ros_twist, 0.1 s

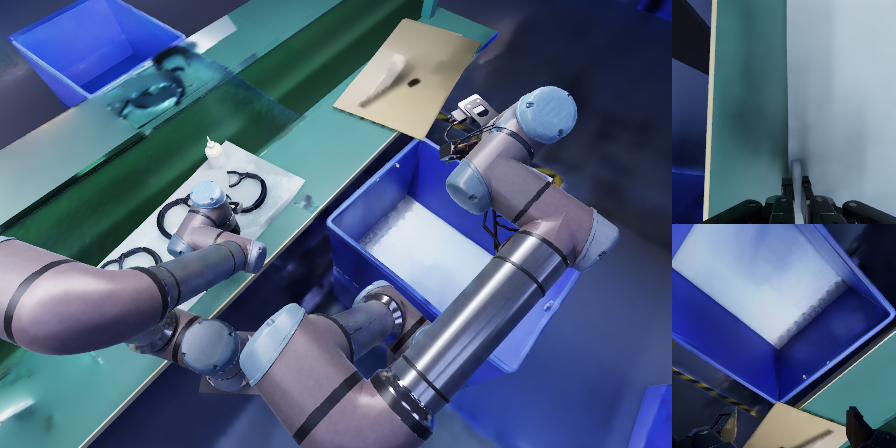R 381 -311 426, 48 2 -88, -1 100 1, 88. L 325 291 31, 0 0 -100, 59 81 0, 9. Camera -152 -41 1056, 49 2 -87, 3 -100 -1

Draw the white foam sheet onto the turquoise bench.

right_twist: {linear: {x: 0.000, y: 0.000, z: 0.000}, angular: {x: 0.00, y: 0.00, z: 0.00}}
right_gripper: {position: 0.088}
left_twist: {linear: {x: -0.039, y: -0.032, z: 0.000}, angular: {x: 0.00, y: 0.03, z: -0.06}}
left_gripper: {position: 0.000}
